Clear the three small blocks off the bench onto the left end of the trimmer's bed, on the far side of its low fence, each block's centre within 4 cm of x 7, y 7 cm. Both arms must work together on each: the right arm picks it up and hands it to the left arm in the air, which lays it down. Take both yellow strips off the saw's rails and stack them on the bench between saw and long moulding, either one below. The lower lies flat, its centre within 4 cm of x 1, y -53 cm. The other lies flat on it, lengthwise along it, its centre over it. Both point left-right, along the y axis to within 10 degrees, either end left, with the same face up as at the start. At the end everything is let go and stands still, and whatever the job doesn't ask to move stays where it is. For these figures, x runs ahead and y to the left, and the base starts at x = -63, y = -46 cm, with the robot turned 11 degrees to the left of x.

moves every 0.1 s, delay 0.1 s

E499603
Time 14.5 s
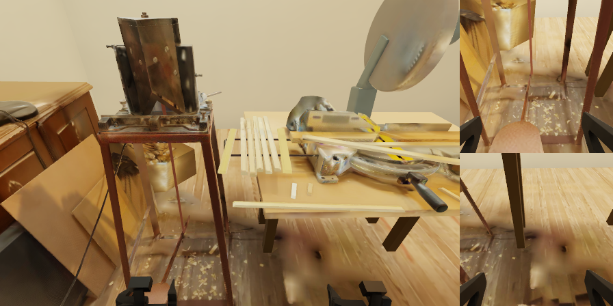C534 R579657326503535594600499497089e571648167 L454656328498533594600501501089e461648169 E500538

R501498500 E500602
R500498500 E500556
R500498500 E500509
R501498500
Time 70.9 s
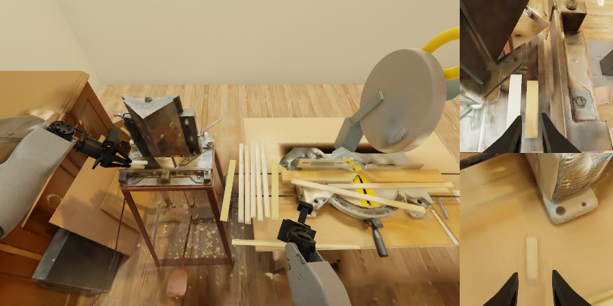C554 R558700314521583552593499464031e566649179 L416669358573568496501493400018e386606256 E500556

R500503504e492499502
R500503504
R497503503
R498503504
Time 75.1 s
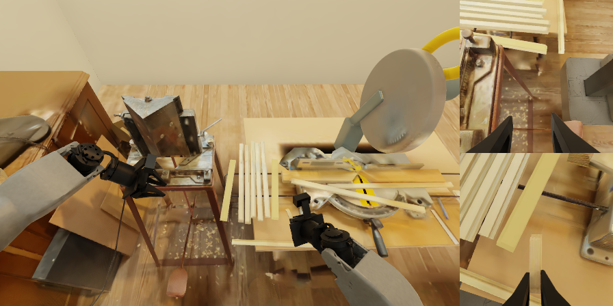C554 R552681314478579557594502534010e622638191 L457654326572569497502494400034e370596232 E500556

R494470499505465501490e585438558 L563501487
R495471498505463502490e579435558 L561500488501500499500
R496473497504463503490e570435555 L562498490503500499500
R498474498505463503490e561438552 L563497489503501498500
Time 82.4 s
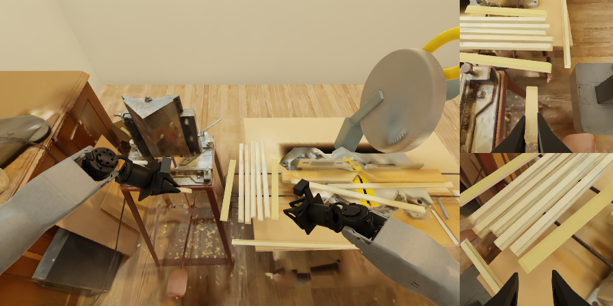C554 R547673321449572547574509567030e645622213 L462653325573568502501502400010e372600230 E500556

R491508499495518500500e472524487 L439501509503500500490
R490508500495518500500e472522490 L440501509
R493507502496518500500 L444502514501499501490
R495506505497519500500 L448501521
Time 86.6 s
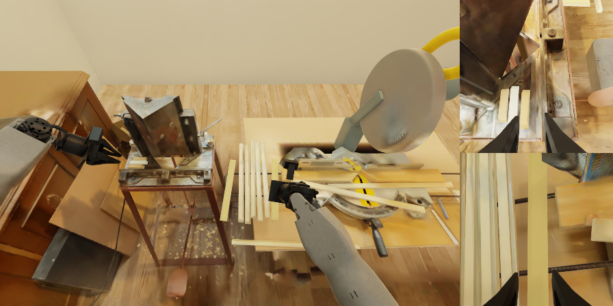C554 R544682342494584554599514489030e588652213 L414654351573568506501508400023e374599241 E500556

R501504514 L521497461500500501509
R502506513e510496515 L538497453499501500509
R501503512e512496514 L540503453497500502505
R503501508 L544504462497496501500
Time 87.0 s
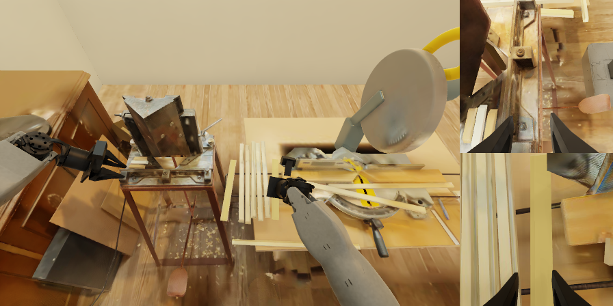C554 R540682341493585553598514490030e586649214 L421650333573568508503508400034e364588225 E500556

R506500506 L546502470498492501500
R503500503 L549502476497488500500
R502498503 L550504478496486500500
R502497502e511496505 L551504482496484500500
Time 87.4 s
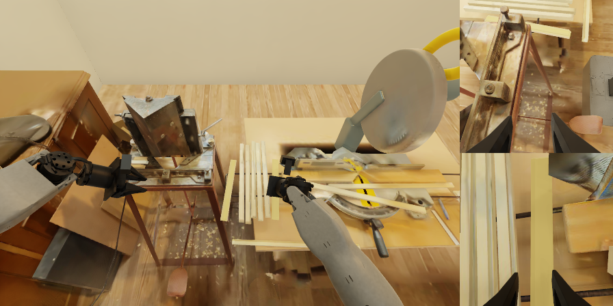C554 R540683342494584553598514490030e588648215 L439651324570569518519506402035e361584218 E500556

R502497502e512496506 L553503483497483500500e509521487
R504497503 L554502484497483500500e514532487
R504497502 L557505481496483499500
L555508480496483498500
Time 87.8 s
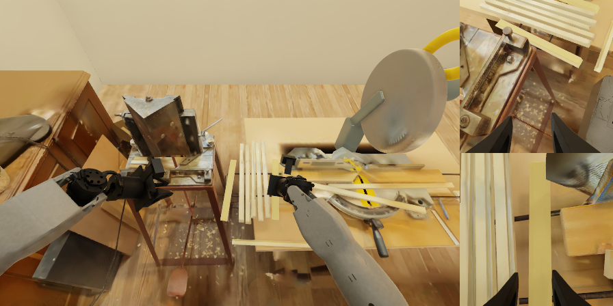C554 R541683343494584554599514490030e590648217 L457651321562571534545505411035e365592214 E500556

R498499499 L550506484497483498500
Re509496504 L543510485497483499500
Re510496505 L539511488497482499500
R503498501 L536514488497481499505
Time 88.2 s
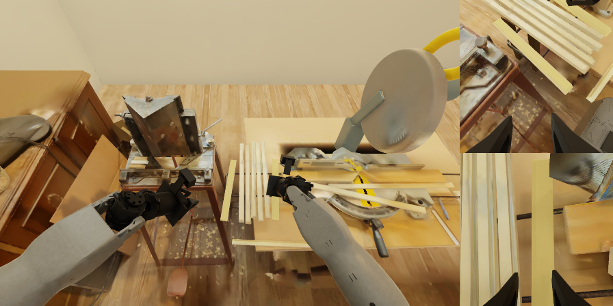C554 R540683343493584553598514490030e591647217 L474655316551572546565502424035e376610208 E500556

R503498502 L535517488497480500505e549548481
L536519487496478500500e555547479
L538519485496479499500e561547477
L536518487496478500500e566545476
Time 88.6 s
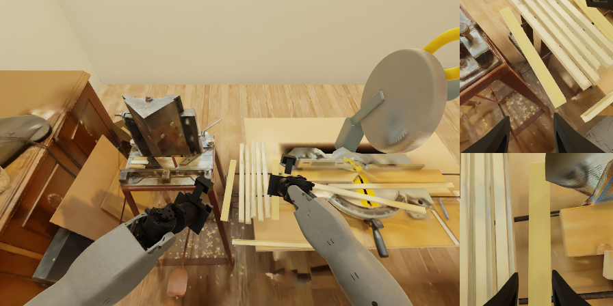C554 R541683343494584554599514490030e593647218 L483661314537574556582502443039e391626202 E500556

Re509496503 L535519488496477500500e571542475
Re510496504 L531524492495477500500e572537479
R502499501 L526528497494477501500e573533482
R502498501 L517531503493479501500e565527489
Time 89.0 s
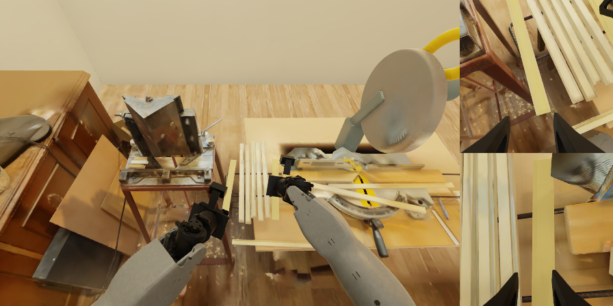C554 R540683343494584554599514490030e595646219 L491667312522576561593502464039e410638196 E500556

L511531507493482501500e557521494
L507524508494487500500e541513499
L504515506496493499500
L500505504
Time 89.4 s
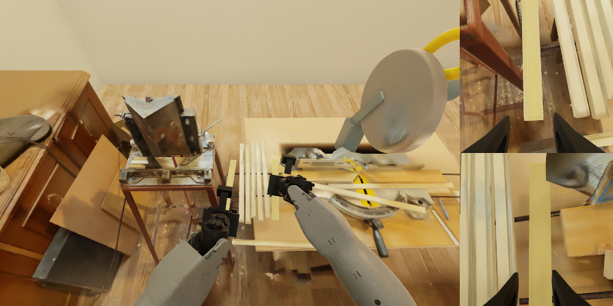C554 R541683343494584554599514490030e595646219 L495678313510581558599500483039e427645194 E500556

Re506497502 L496500503
Re505497502 L499499502
hold
hold
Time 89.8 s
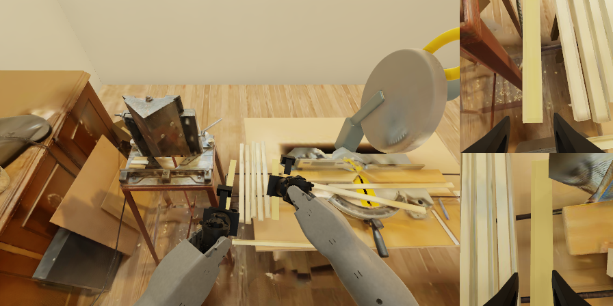C554 R541683343494584554599514490030e596646219 L494678314509581557599500485039e429646194 E500556

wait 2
R501499501
R501499502
R502500503
R503502503
R502505502
R502506501
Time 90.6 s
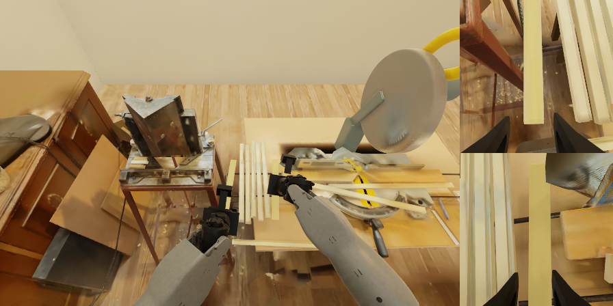C554 R541683344494584554599514490030e596646220 L494678314509581557599500485039e429646194 E500556

R501506500
R500506500
R499507499
R499507499
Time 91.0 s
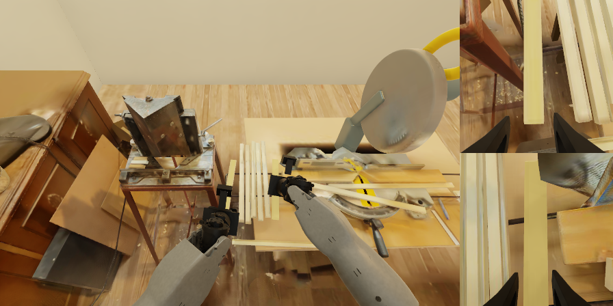C554 R542685344494584554598514489030e597646220 L494678314509581557599500485039e429646194 E500556

R500507499
R500507499e505497501
R500505499
R500503500
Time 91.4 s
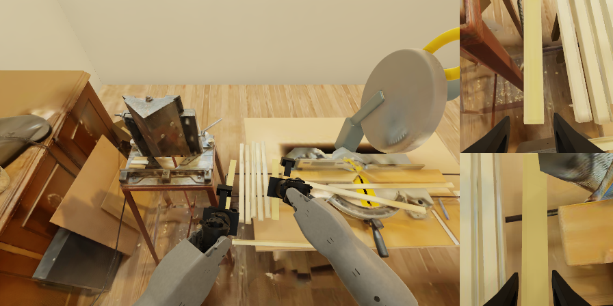C554 R542688344494584554598514489030e597645220 L494678314509581557599500485039e429646194 E500556

hold
hold
hold
hold
R499500500500500501469
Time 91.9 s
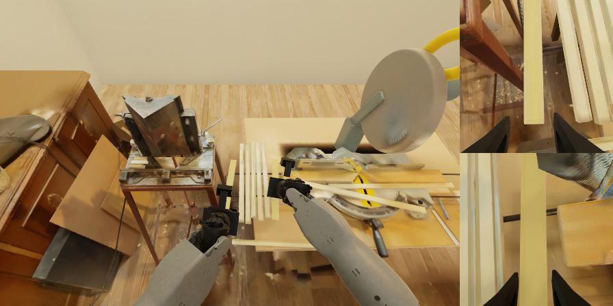C554 R542689344494584554599513489030e598645220 L494678314509581557599500485039e429646194 E500556

R500499500500500501469
R501499500500500500477
R501499500500500500477
R501499500500500500477
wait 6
L500500503
R500499500500498500490 L501502506
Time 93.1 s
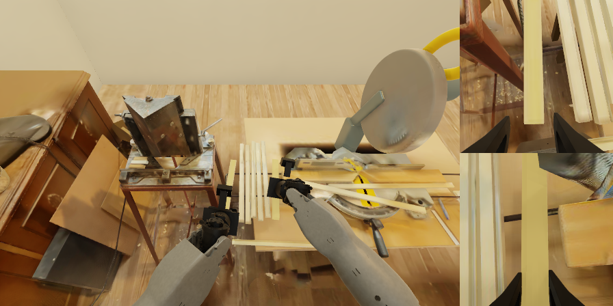C554 R542689344494584554598514490024e598645220 L494678315508581557599500485039e429646195 E500556

R500497499500496500490 L502504515
R500496499500494500490 L504506521
R501494499500493500490 L505506525
R501493498500492500490 L506506526
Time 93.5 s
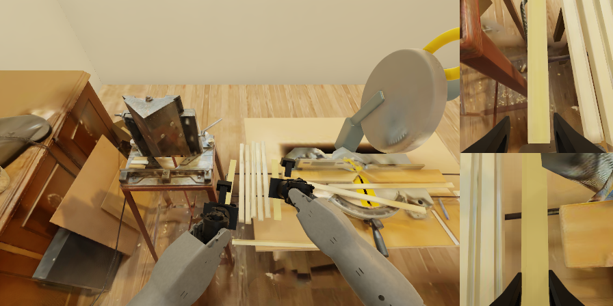C554 R542689344491584553599514495024e601644221 L494681320508582557599501485039e430646200 E500556

R502490491501493500490 L506507525501499499500
R503489485501493499490e529487498 L505507523
R506492473500492500490e537484491 L505507515e497498519
R511496463499492499490 L504508509e493497516
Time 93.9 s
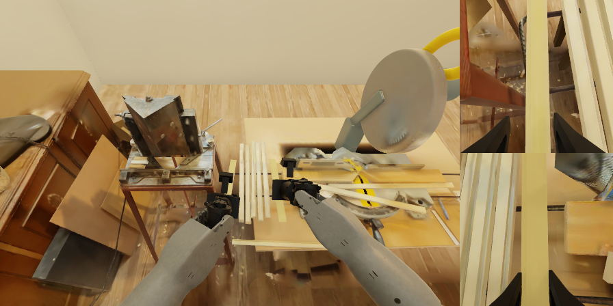C554 R542685340484584553599515506024e610641220 L496685330508581558599500486039e432647207 E500556

R517497457500493498490 L501508505
R514499450500492500490 L496508505
R515501451499491500490e548470477 L498506502
R519501456499490499490e550464485 L500503501
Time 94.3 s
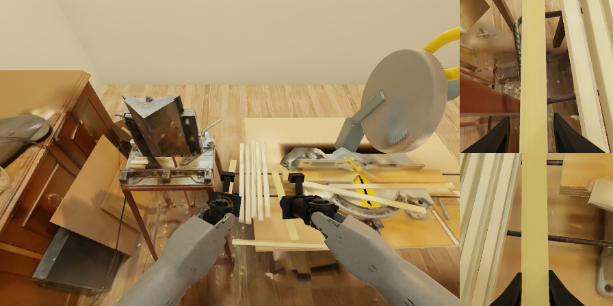C554 R546683323479583551598515516024e625634211 L497688332508581558599500486039e431647211 E500556

R522497468500486499490e551458495
R528494477501484498490e551454500 Le493497505
R531496482501481498490e550449507 Le492496506
R532497486500478498490e546447511
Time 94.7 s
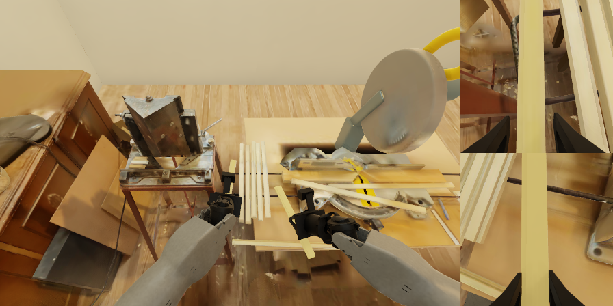C554 R552684311470584545593515533024e642620208 L497689331508581558599500486039e430647212 E500556

R536495491501477498490e543446513 L499499501500499500461
R539494494501477498490e538447513 L502500499500500500461
R537495496501478498490e531452512 L501500499500500500477
R535498498501479498490e523460511 L501500499500500500477
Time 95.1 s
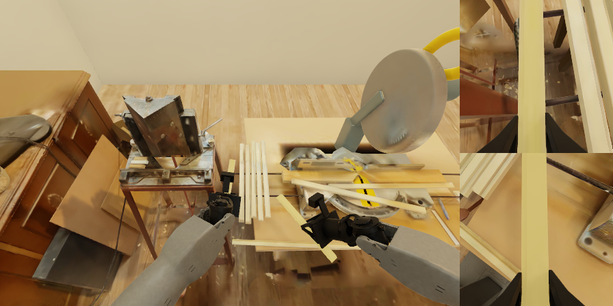C554 R561683305457583534579516559024e655604212 L497689332508581558599500486023e429646212 E500556

R528499504502481498490 L501499499499500500477e494497505
R521500507502482499490 Le493497506
R514503507501482500490
R514504509501482499490
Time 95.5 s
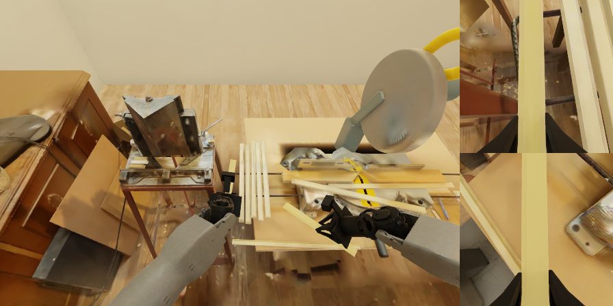C554 R571684304450584521558515580024e661594216 L497689332508581558599500486023e428646214 E500556

R512505512501482499490
R508505513501483500490
R499511514501485500490
R490516512501485501490
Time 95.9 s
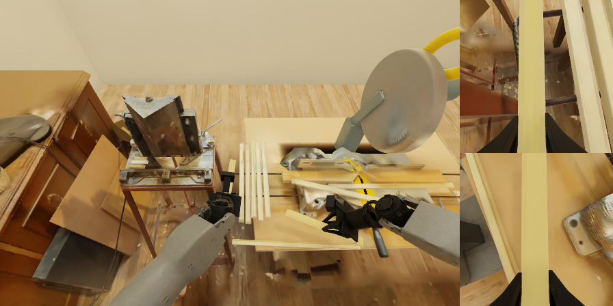C554 R577688307447585508536514592024e660594222 L497689332508581558599500486023e428646214 E500556

R481520509500488501490
R478522509500492501490
R481519508501495501490 Le494497504
R485517505500497501490 Le494497504
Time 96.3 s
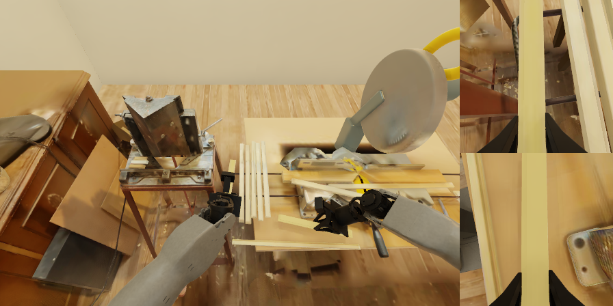C554 R572697310446584500522514597024e654601228 L497689332508581558599500487023e427646214 E500556

R491512501
R496509502
R498505501
R498503501
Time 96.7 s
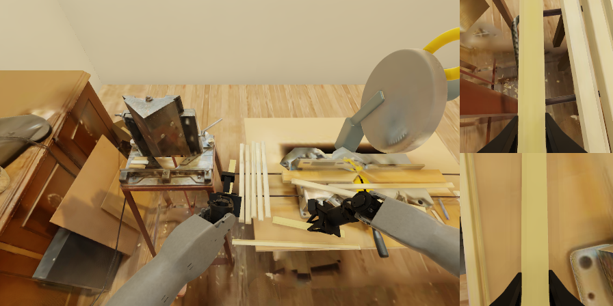C554 R569701311446584499520514597024e651605230 L497689332508581558599500486023e426645215 E500556

R496501500e496505498
R496500499e497504497
R496500499500500501516
R498502496499499500516
